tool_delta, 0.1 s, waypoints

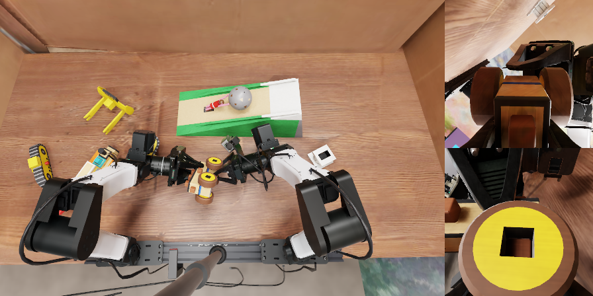R -19 755 178, -91 37 -17, 18 73 66, 43. L -71 743 184, 98 18 -7, 17 -69 70, 31. Camera 850, 0 95 33, 100 0 0

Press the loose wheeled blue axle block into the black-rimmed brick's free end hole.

R503498500500501497501 L501501495498501500469
